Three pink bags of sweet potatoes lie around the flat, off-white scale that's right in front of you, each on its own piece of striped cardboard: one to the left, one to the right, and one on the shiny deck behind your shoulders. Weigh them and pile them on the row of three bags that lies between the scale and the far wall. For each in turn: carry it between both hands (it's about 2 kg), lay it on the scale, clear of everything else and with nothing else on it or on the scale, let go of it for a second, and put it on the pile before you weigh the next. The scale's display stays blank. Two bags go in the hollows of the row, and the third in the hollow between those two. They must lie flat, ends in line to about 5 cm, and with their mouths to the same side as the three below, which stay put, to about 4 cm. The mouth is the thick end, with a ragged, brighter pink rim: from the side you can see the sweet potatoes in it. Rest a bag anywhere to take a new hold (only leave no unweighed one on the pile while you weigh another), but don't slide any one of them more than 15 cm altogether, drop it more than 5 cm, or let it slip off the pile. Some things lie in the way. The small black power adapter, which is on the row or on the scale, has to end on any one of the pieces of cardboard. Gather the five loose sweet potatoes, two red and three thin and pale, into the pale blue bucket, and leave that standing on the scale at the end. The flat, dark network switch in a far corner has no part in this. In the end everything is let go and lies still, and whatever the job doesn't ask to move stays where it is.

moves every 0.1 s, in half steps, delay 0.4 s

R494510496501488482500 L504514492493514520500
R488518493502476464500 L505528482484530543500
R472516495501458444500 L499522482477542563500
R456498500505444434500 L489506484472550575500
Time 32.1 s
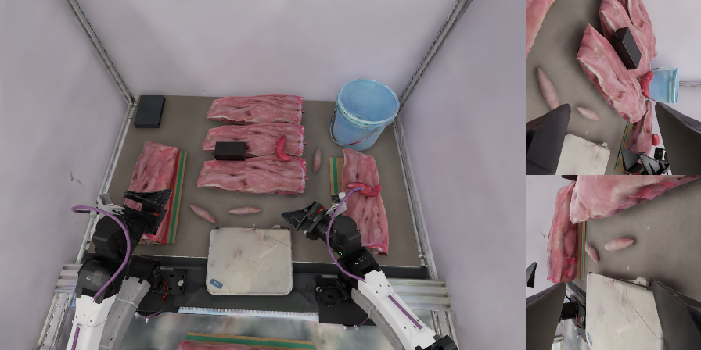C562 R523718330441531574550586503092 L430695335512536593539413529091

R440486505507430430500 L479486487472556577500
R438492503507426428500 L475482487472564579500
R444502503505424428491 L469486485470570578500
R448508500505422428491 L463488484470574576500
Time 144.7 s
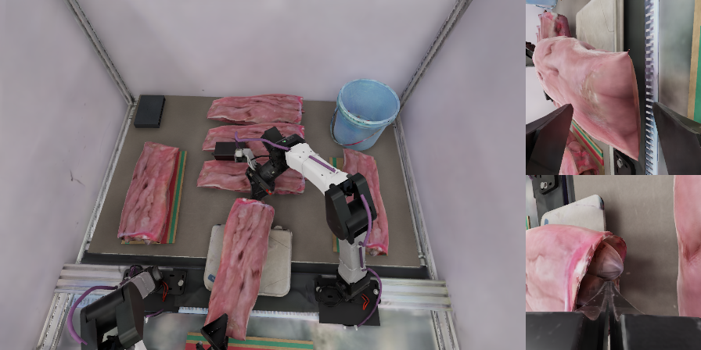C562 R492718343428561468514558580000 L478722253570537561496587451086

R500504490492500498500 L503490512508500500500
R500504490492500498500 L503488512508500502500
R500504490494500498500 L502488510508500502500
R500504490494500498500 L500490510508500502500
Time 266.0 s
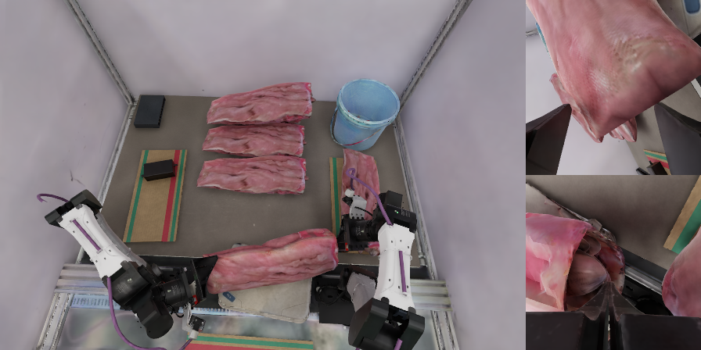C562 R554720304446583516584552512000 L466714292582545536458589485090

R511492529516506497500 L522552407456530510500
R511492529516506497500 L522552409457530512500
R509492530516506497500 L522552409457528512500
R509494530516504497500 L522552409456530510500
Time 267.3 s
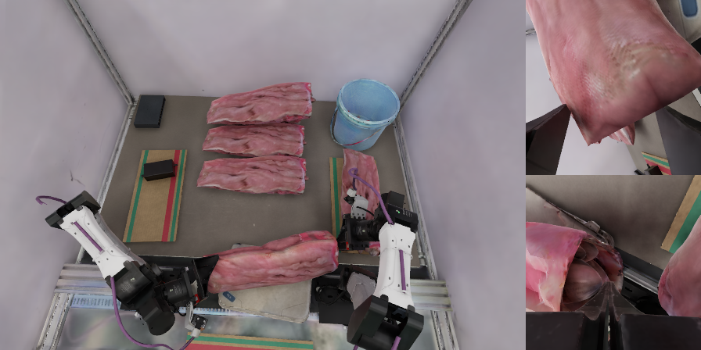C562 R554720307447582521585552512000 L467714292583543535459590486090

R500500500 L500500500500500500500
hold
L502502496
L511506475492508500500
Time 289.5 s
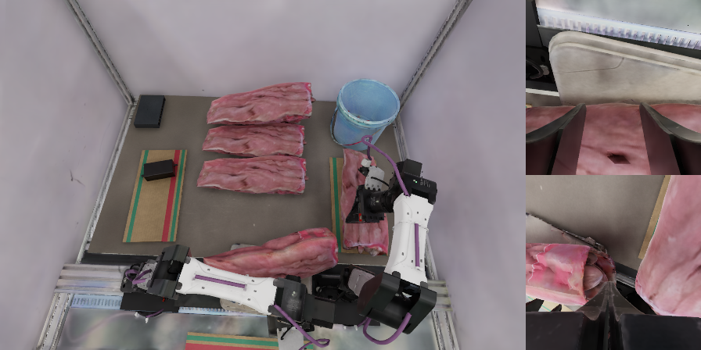C562 R563704322454585526589545509000 L519719270508599492401507486057

L491474530490496494500
L489470529488498495500
L489464527486502493500
L487462527486504491500
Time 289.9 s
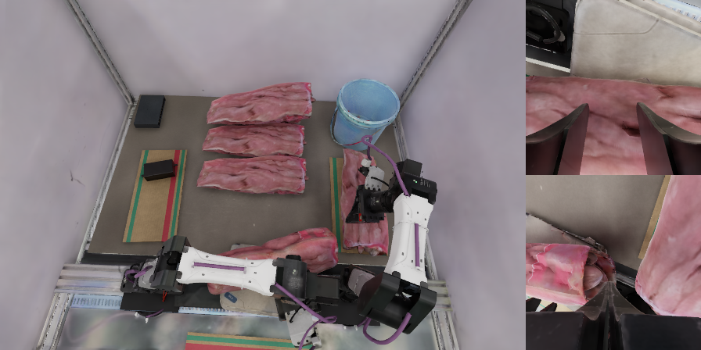C562 R563704322454585526589545509000 L522715278514599492403511477051

L485460527485504489500
L485462529485504489500
L483466527486504491500
L483472529486504493500
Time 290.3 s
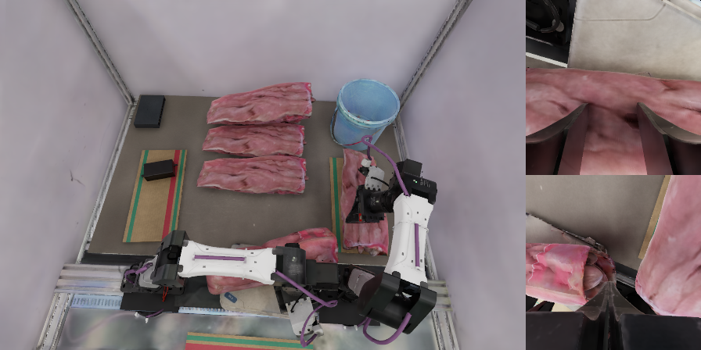C562 R563704322454585526589545509000 L522715282513598487404510474051

L483476529486502495500
L482478533488502495500
L480478537490502494500
L476478543492502494500
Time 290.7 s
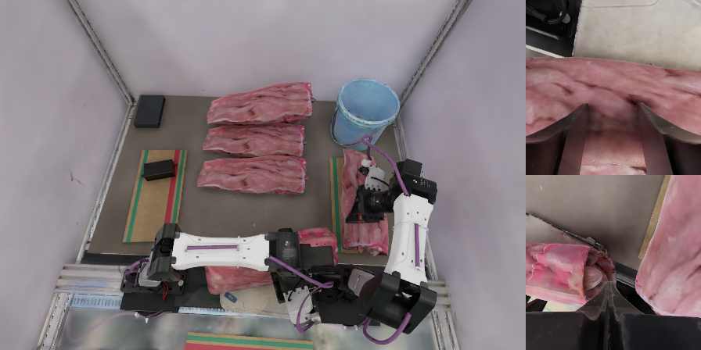C562 R563704322454585526589545509000 L521710286517596479404511473051

L474480547492500494500
L474484551494500496500
L473486555496498496500
L473490559
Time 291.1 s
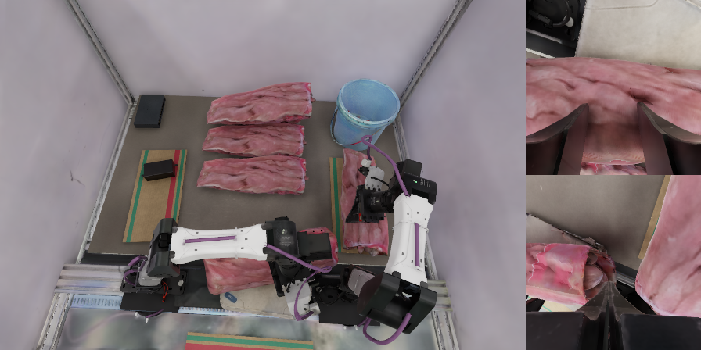C562 R563704322454585526589545509000 L521709287519594471404511473051

L471494563504494500500
L473496559508494502500
L473498555510494502500
L474500549512496503500
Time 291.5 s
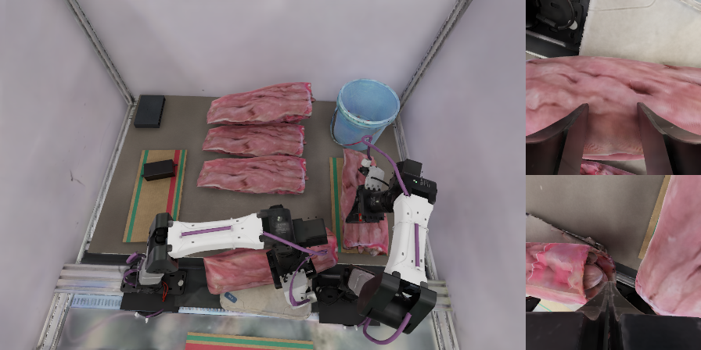C562 R563704322454585526589545509000 L521707289522590462404511473051

L474500547514496503500
L474500545514496503500
L474500545514496503500
L476502543514496503500
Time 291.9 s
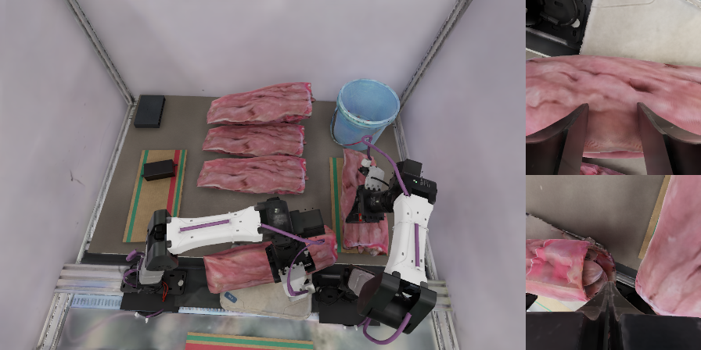C562 R563704322454585526589545509000 L520706291523588459405511471051

L482506535512496505500
L487510523510498506500
L492514508506500508500
L494514500504500506500
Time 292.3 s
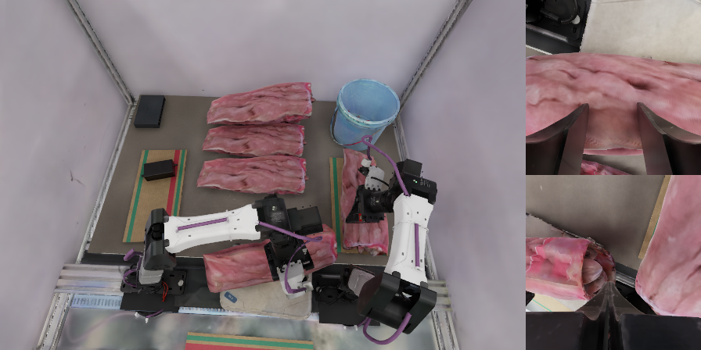C562 R563704322454585526589545509000 L519705294525588460405513471051

L496514496
L496514496
L498514494
L498512494
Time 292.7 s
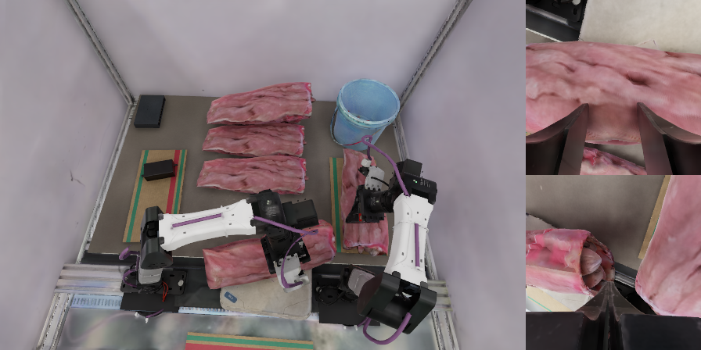C562 R563704322454585526589545509000 L518705297525590464406515470051

L500512492
L500512492
L500512492
L500512492
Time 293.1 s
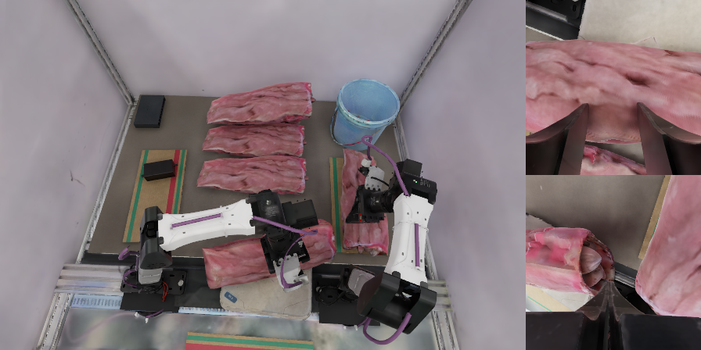C562 R563704322454585526589545509000 L518705297525590466406515470051

L498512494496502504500
L496512498494504504500
L494510504494504504500
L493510512492504502500
L491510516490502502500
L491512518490502502500
L493512514490502502500
L496512506488504503500
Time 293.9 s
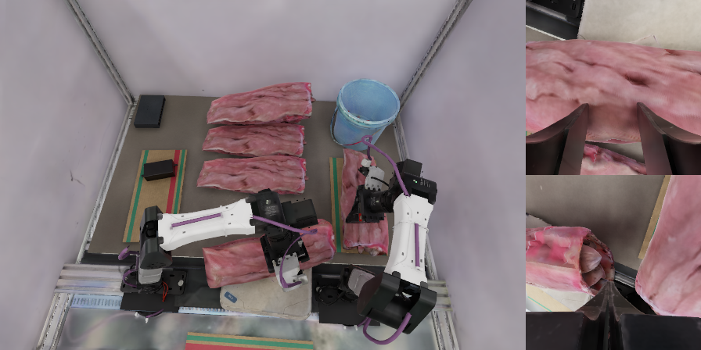C562 R563704322454585526589545509000 L517704299525590466405515471051

L500512494484504501500
L511506485480506495500
L519502481478506491500
L523500481477506489500
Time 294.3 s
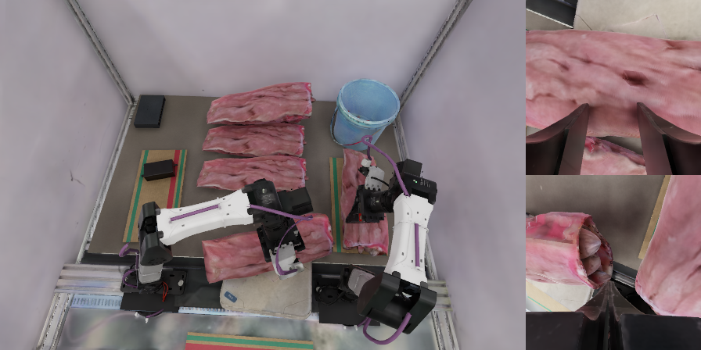C562 R563704322454585526589545509000 L514705306524592468406514469051

L525500479475506487500
L527500477475506485500
L529500475473506485500
L531500472473506485500
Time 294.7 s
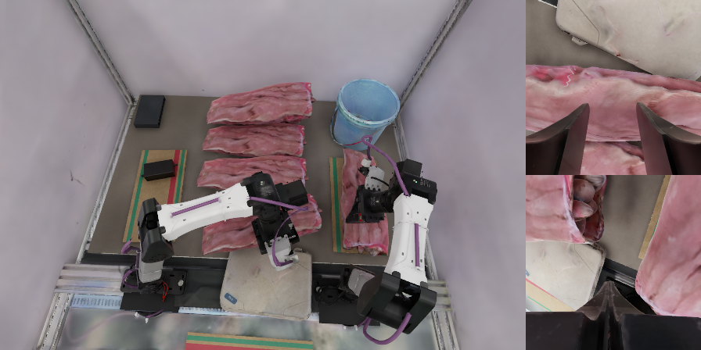C562 R563704322454585526589545509000 L510707312520593469406510469051

L533498470473506483500
L533498470473504483500
L534496464473504483500
L538494458473504483500
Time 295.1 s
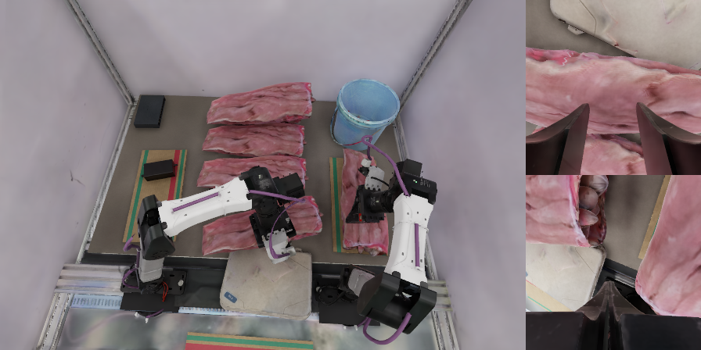C562 R563704322454585526589545509000 L509708316520593469406509468051

L540492454475506483500
L542492452475506485500
L540492452475504485500
L540492452475504485500
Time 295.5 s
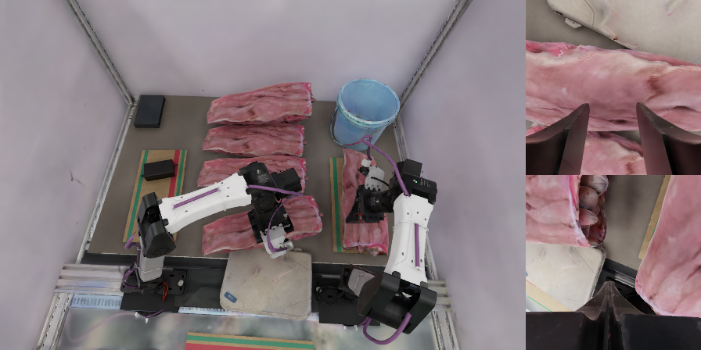C562 R563704322454585526589545509000 L508709318520593468406509468051

L540488456477504483500
L536482462481502483500
L533482468485502485500
L527482475487502487500
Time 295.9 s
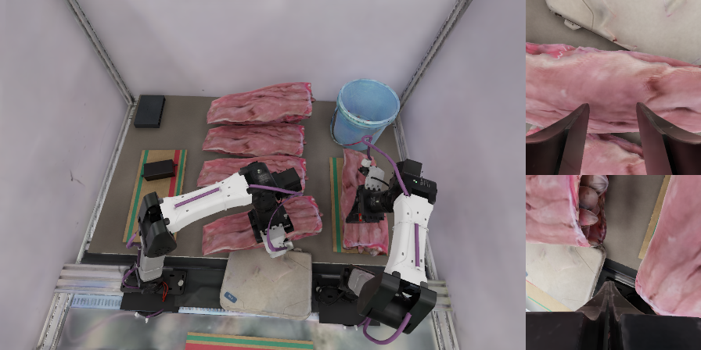C562 R563704322454585526589545509000 L508710317519592465406508468051

L517488483490500490500
L508494492494498496500
hold
hold
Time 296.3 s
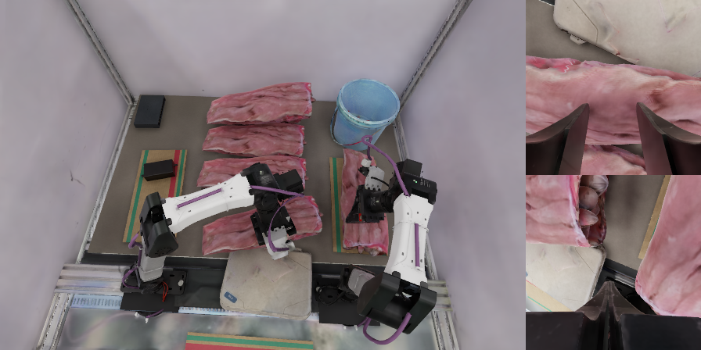C562 R563704322454585526589545509000 L511709313523589460405511469051

hold
hold
hold
hold
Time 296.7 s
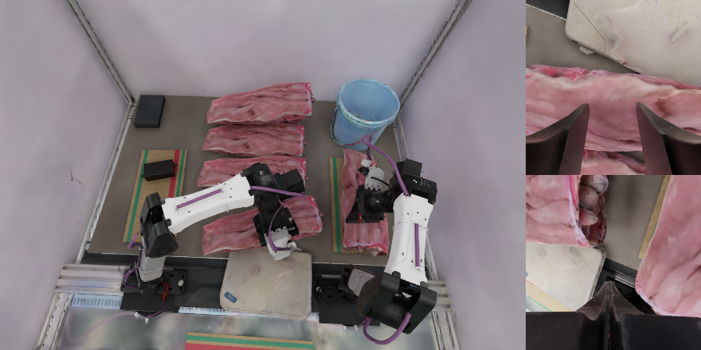C562 R563704322454585526589545509000 L513708312525587457406512469051

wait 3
R497508514494502500500 L492492500488484501500
R491518530486504503500 L486484499474468499500
R475542555466500508500 L460476510460446498500
R462562580454496510500 L437470521450430498500
R454576594448492510500 L417464530446420497500
